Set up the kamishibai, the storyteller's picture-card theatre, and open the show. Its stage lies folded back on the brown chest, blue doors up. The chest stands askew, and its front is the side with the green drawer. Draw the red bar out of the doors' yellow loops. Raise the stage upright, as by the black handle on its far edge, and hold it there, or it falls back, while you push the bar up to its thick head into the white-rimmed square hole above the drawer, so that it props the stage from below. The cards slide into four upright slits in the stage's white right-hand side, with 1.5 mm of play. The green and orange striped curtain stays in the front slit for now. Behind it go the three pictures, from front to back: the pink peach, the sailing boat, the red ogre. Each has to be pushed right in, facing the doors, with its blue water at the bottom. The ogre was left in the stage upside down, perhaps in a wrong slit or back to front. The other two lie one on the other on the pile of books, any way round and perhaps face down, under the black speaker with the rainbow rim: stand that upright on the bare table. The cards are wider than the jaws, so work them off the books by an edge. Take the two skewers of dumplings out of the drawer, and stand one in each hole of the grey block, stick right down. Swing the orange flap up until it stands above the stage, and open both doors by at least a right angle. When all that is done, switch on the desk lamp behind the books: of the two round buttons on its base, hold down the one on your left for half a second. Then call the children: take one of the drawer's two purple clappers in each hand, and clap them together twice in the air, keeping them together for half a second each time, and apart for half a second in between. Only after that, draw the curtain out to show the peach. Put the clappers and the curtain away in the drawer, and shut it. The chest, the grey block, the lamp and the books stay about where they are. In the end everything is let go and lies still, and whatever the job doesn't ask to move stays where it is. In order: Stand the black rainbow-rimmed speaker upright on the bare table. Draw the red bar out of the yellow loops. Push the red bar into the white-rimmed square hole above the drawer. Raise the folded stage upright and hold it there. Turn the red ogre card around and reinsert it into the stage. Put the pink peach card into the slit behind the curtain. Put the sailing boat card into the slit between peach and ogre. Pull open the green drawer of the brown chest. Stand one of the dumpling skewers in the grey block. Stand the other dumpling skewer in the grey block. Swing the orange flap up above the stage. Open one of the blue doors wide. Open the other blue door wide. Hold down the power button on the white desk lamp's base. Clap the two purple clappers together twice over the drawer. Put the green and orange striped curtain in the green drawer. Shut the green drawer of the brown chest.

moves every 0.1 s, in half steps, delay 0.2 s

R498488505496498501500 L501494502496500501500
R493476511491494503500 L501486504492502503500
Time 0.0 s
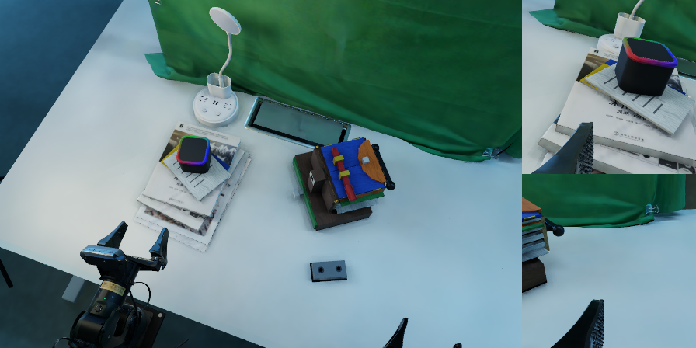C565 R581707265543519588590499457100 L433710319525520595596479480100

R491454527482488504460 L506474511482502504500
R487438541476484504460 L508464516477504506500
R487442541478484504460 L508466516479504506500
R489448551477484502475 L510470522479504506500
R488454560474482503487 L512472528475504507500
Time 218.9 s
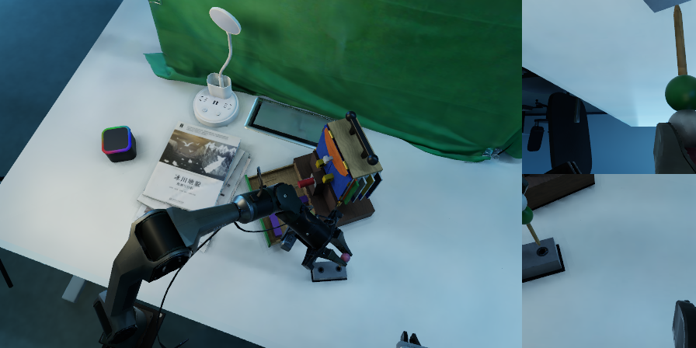C565 R571712263521560577597500474012 L545721304569559458552500585020

L495514498
L495512498
L496510499
L495510498
L495510498
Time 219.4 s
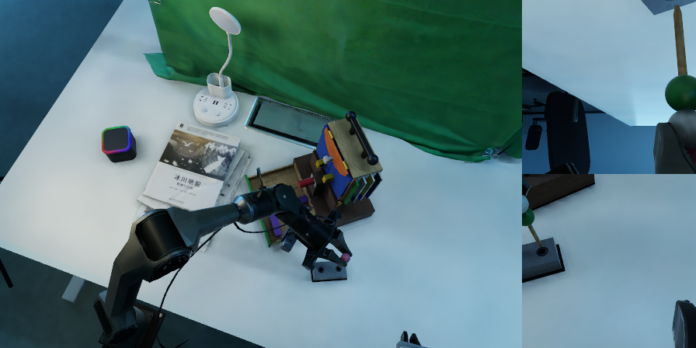C565 R571712263521560577597500474012 L545722304570558458551500586020

L495510498
L496510499
L496508499
L498506501
L498506501
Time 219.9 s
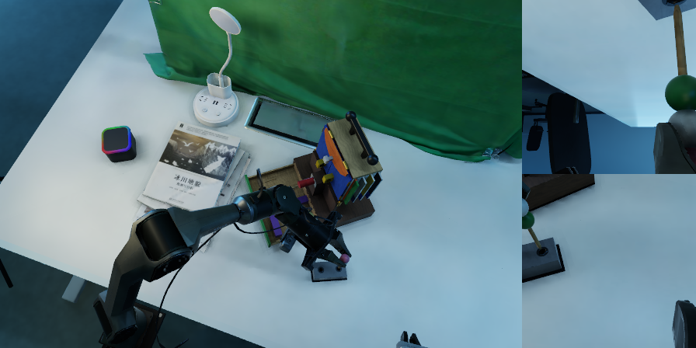C565 R571712263521560577597500474012 L545723303569559458552500586020

L498506501
L498506501
L498506501
L498506501
L499506503
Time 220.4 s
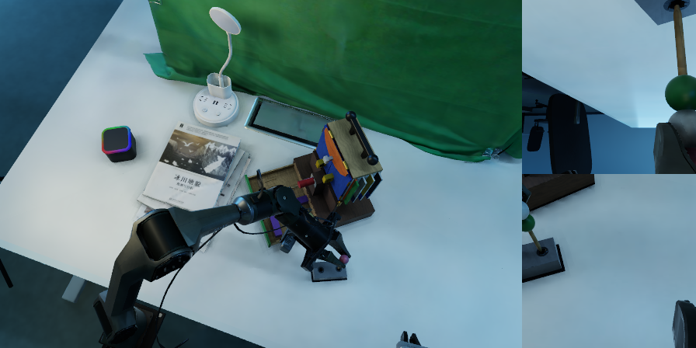C565 R571712263521560577597500474012 L545724303569559458552500585020

L499506503
L499504503
L499504503
L499506503
L498508501
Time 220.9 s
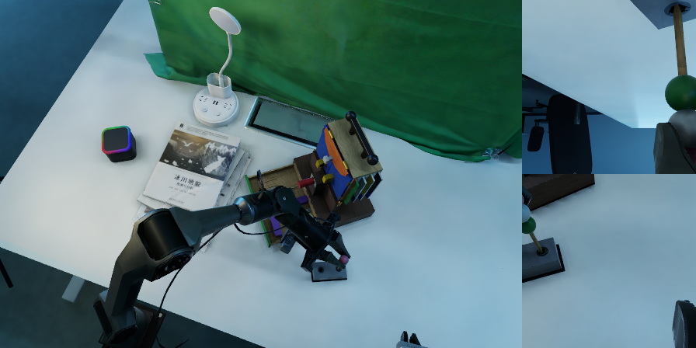C565 R571712263521560577597500474012 L545725303569559458552500585020

L498510501
L499510503
L499512503
L498514501
L498516501
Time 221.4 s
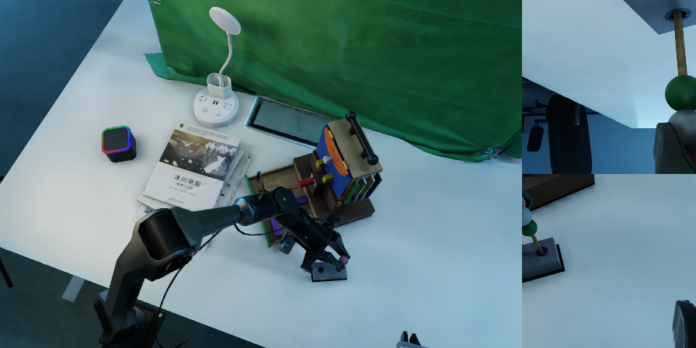C565 R571712263521560577597500474012 L545726303569559458552500585020

L498516501
L498516501
L499514503
L499512503
L499510503
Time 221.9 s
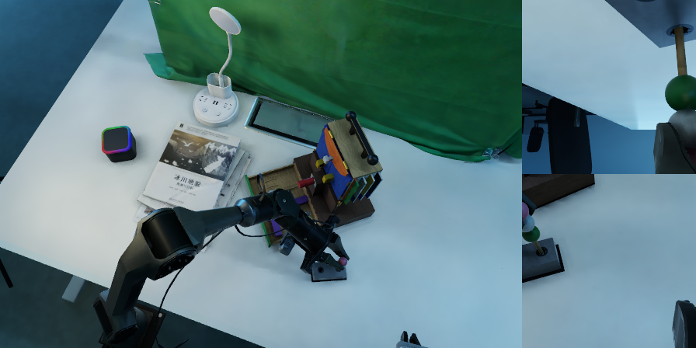C565 R571712263521560577597500474012 L545729303569559458552500585020

L497510503
L497510503
L497510503
L497510503
L497510503
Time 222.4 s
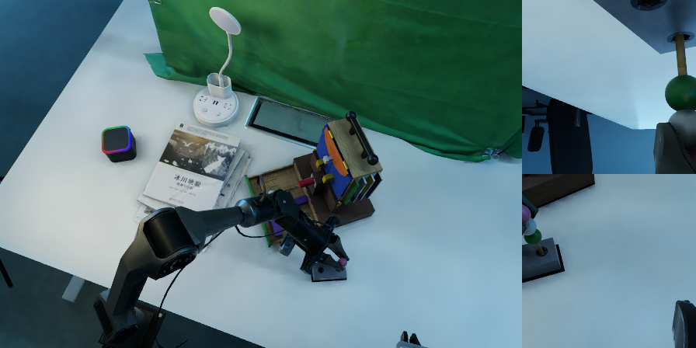C565 R571712263521560577597500474012 L545730303570558458552499585020

L497510503
L497510503
L497510503
L497508503
L500500500
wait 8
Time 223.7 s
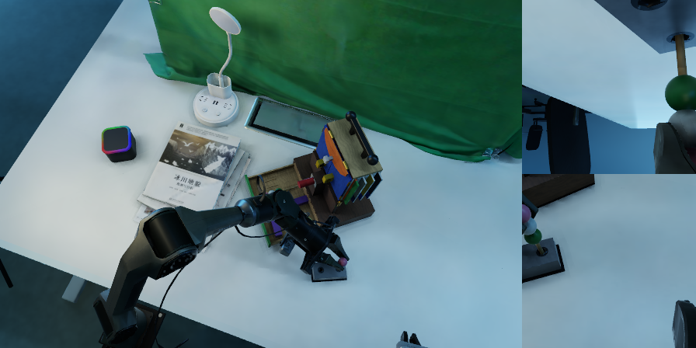C565 R571712263521560577597500474012 L545730303570558458551500586020

L500500500499500498514
L498498501499500498509
L489490506
L483474511
L469460520502502495500
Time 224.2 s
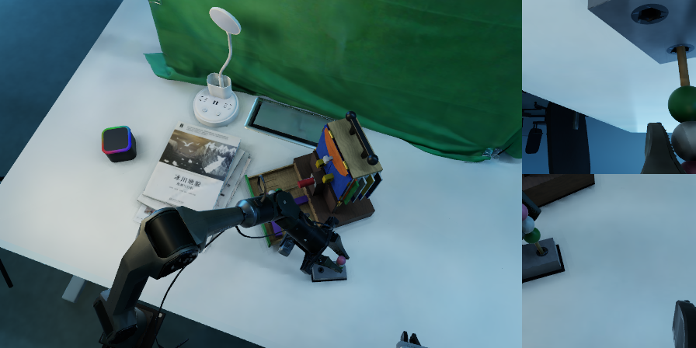C565 R571712263521560577597500474012 L545732303569559458551501586030

L458446524506504494500
L458446526516512490500
L465452527525516487500
L471460525533520484500
L475464526539522484500
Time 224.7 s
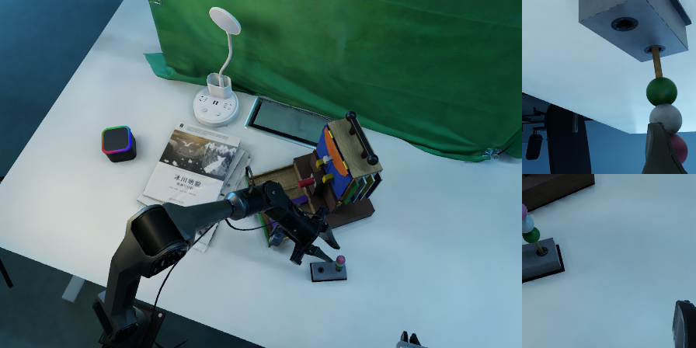C565 R571712263521560577597500474012 L539728309569561461553495585029

L476464528543524483500
L477466530543524484500
L477470532545524484500
L478474533546524486500
L478480533546524486500
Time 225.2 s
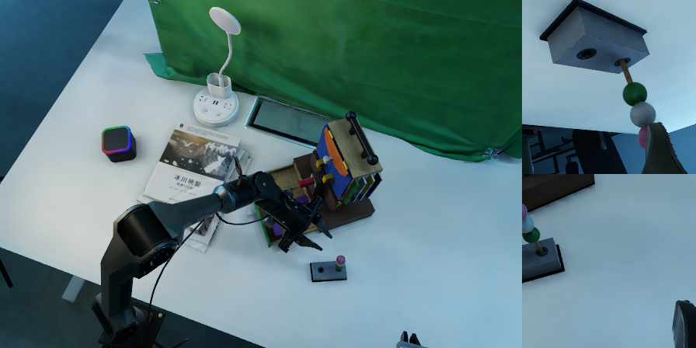C565 R571712263521560577597500474012 L534724315569565467563469571029

L477484536547524487500
L476488534545524488500
L476488534545524490500
L476490534547526489500
L477488536547526489500
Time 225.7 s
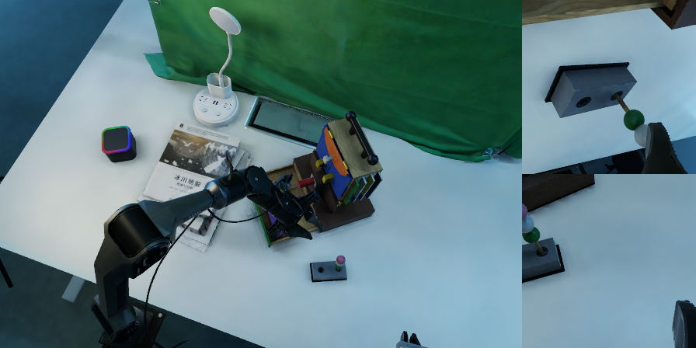C565 R571712263521560577597500474012 L529724322568569475571447546029

L476488534545526490500
L476488534546526492500
L476488534547526494500
L476488534547528494500
L474486533547528494500
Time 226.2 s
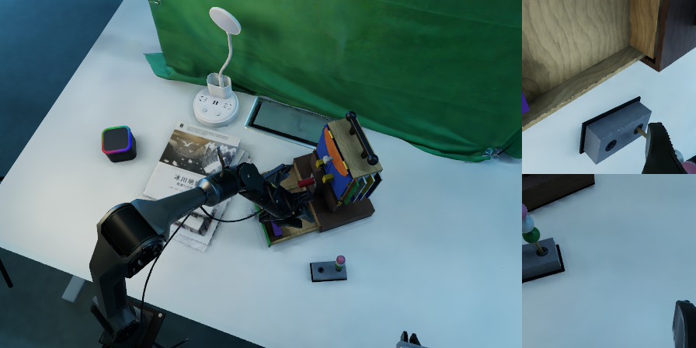C565 R571712263521560577597500474012 L524726328567573483575435515029

L474486533545528494500
L474486533545528496500
L474486533545528496500
L473486531546528498500
L473484531544530499500
